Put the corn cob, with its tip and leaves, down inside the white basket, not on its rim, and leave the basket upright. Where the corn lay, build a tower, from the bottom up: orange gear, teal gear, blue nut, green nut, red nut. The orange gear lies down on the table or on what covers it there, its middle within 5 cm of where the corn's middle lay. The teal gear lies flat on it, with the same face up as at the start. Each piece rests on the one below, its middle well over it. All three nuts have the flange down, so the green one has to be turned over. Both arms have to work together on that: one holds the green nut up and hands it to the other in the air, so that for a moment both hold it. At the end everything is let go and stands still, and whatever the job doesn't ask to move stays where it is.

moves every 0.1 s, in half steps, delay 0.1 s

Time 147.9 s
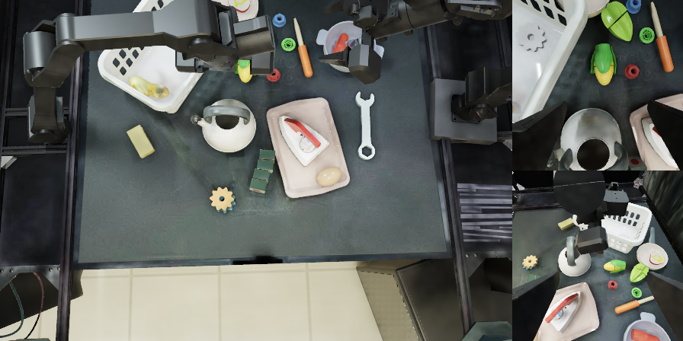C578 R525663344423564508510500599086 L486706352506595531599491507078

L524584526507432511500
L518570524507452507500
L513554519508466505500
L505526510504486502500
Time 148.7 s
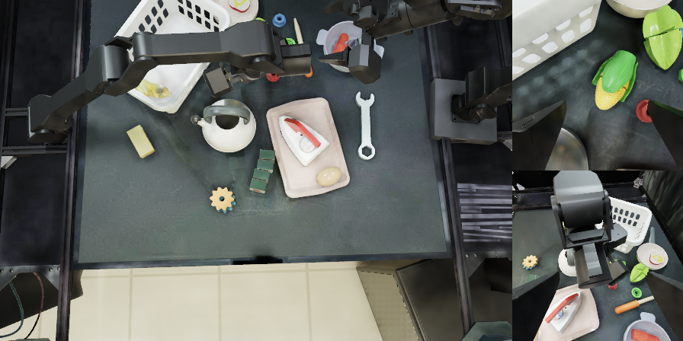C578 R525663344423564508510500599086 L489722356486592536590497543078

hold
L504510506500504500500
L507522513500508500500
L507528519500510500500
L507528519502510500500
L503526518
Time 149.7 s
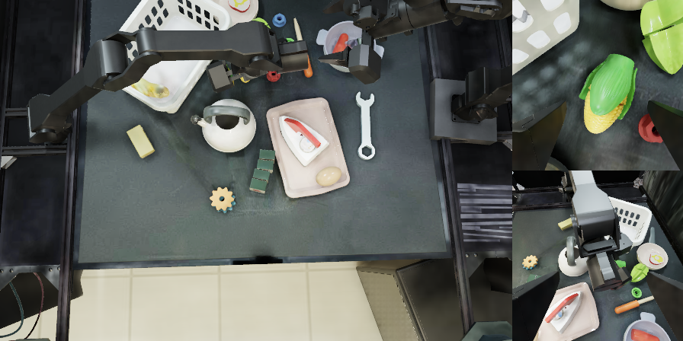C578 R525663344423564508510500599086 L490731361488592537593497536078

L500500500500500500500
L500500500500500500500
L500494496
hold
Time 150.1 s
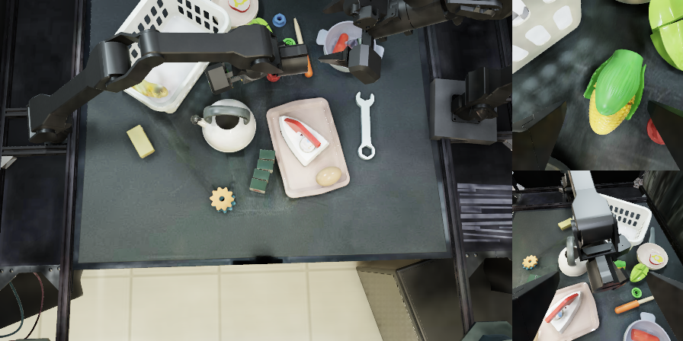C578 R525663344423564508510500599086 L490732361487592537593499536078

hold
hold
hold
hold
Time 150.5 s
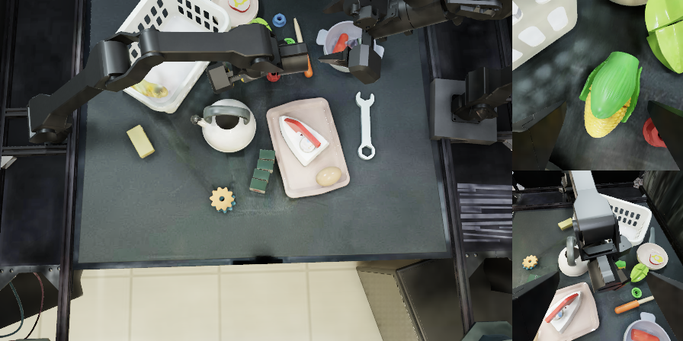C578 R525663344423564508510500599086 L490733362488592537593498537078

hold
L500502500500496500506
L500504504500492500506
L502504504500490500500
L502504506500490498500
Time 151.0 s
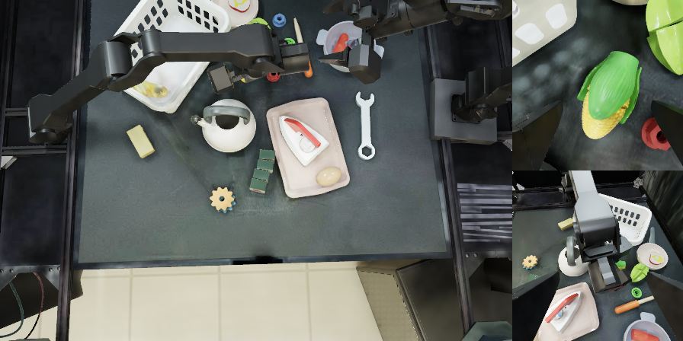C578 R525663344423564508510500599086 L490733362486592537592497540085

L501506508500492498500
L500504506
L502506504
L502504506
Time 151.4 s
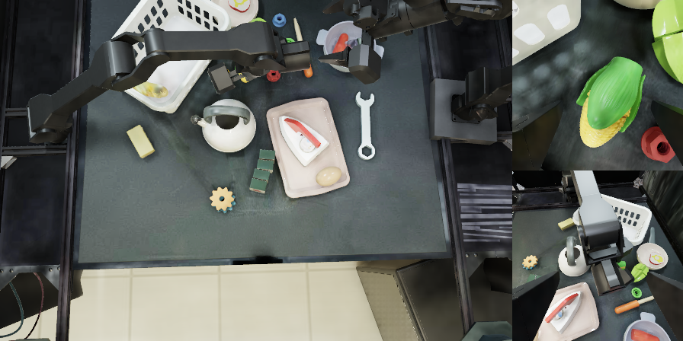C578 R525663344423564508510500599086 L490734363485592537590497544085

L502504504
L500502502500498500495
L502498500502498500495
L502500500500500500492
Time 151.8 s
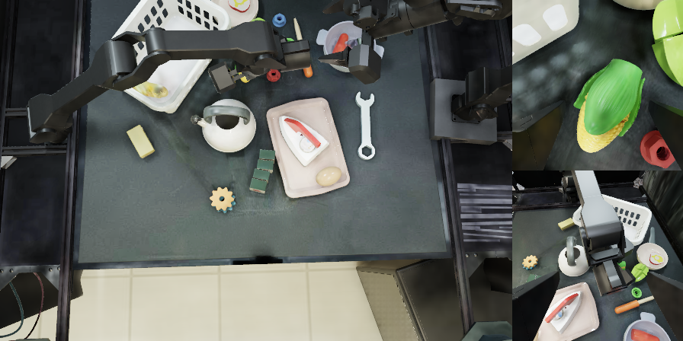C578 R525663344423564508510500599086 L490735364485592537590497544079

L500500500500500500492
L500500500500500500492
L500498500500500500492
L500498500500500500495
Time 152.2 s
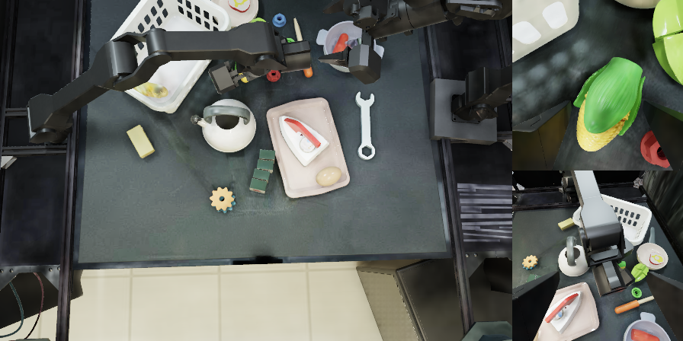C578 R525663344423564508510500599086 L490735364485592537590497544064

L500500500500500500492
L500500500500500500492
L502500500500500500492
L500500500500500500492
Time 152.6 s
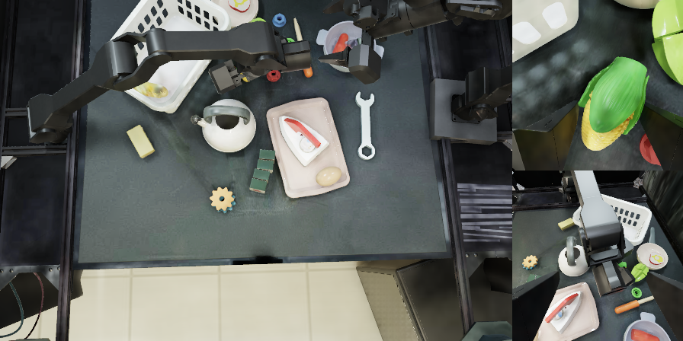C578 R525663344423564508510500599086 L490735364485592537590497544054

L500498500500500500495
L500498500500500500492
L500500500500500500495
L500500500500500498495
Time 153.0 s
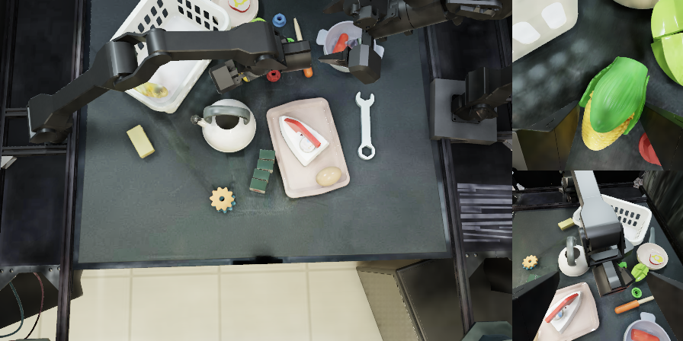C578 R525663344423564508510500599086 L491735364485592537590497544052

L500500500500500500506
hold
hold
hold
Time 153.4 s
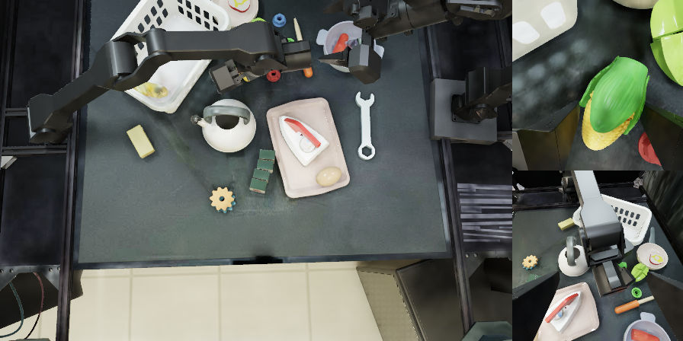C578 R525663344423564508510500599086 L491735364485592537590497544052

hold
hold
L499482490500502498500
L496462478502504498500
L491432459502508494500
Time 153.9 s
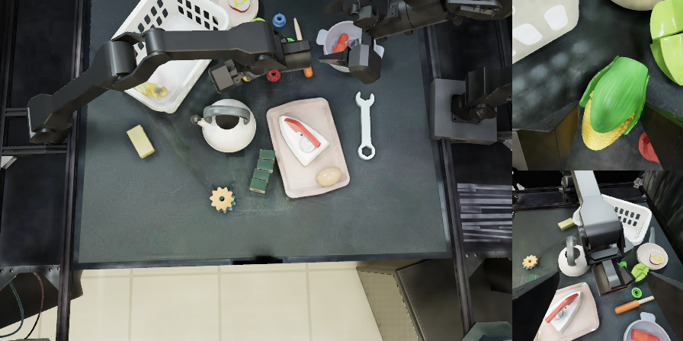C578 R525663344423564508510500599086 L490732362486592537590496543052

L488412449501512492500
L480398444501512486500
L474392446501510482500
L455404466498496480500
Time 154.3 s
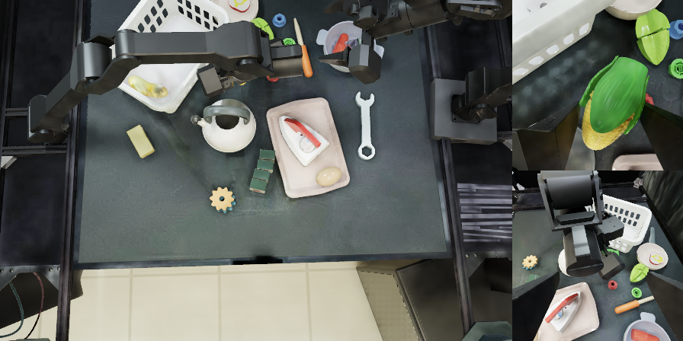C578 R525663344423564508510500599086 L488715353495592539593490536052

L437416487495484482500
L415446513493466487500
L403468530491456491500
L396500542488450497500
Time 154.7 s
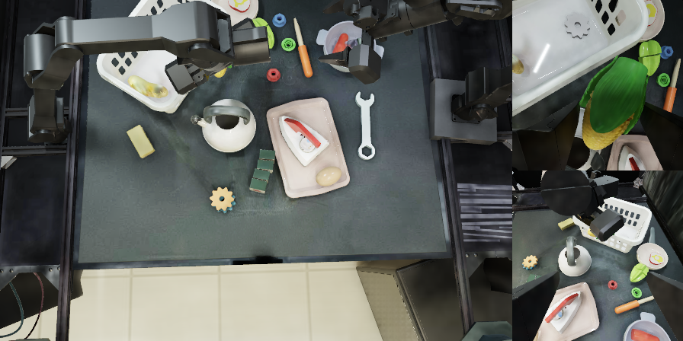C578 R525663344423564508510500599086 L475699352500593536584480550052

L398520544488448501500
L404542541487446507500
L411554539487446511500
L419566534486452521500
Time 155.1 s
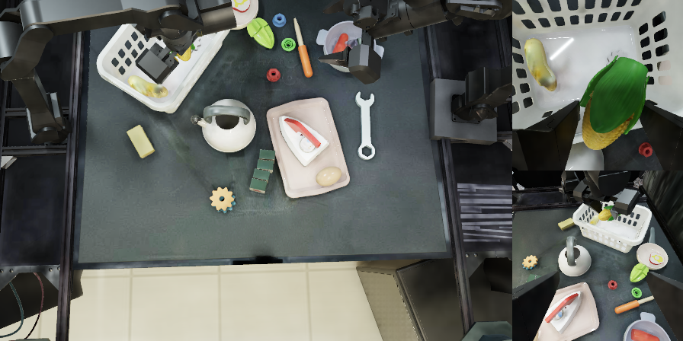C578 R525663344423564508510500599086 L455704360486595527561487578052

L428572528486456527500
L455564516486474527500
L475554508488488523500
L494528502495498512500
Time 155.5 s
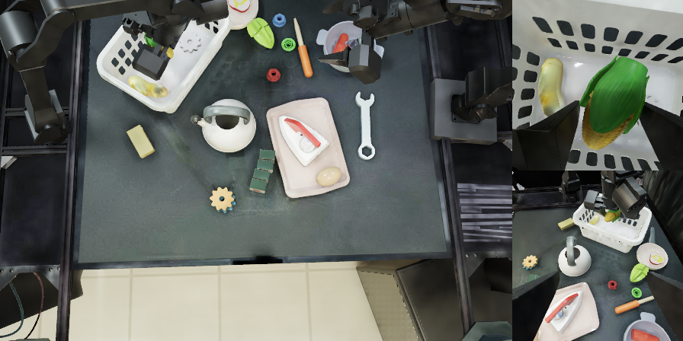C578 R526663344423564508510500599086 L443716365466593513540502592052

L498510500
hold
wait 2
L494524502
L490550505
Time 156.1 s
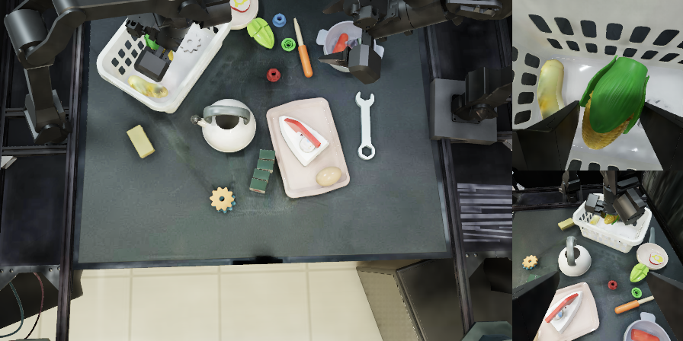C578 R526663344423564508510500599086 L442719364462592511540505592052

L490558505
L492552505
L494538502500498500500
L496530502
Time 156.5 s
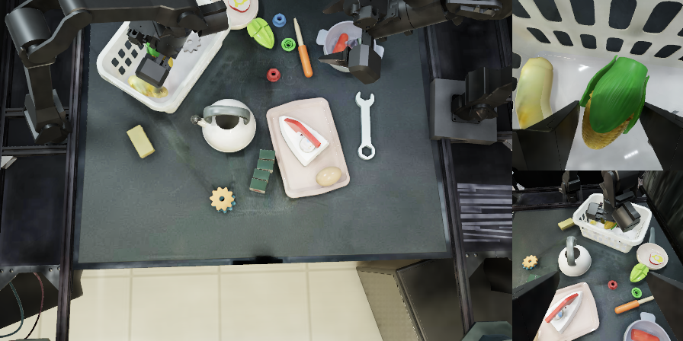C578 R526663344423564508510500599086 L440729365463592511539505592052

L498514502500498500518
L500504500500500500518
L500498500500500500509
hold
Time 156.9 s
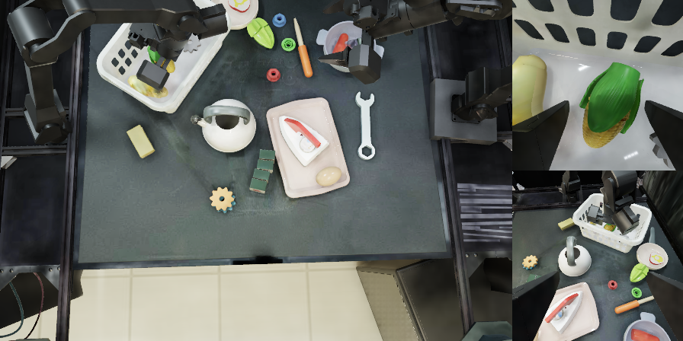C578 R526663344423564508510500599086 L439732366463592511539505592071

hold
hold
L504478496500502498500
L511456493502502496500
L522420482505510490500
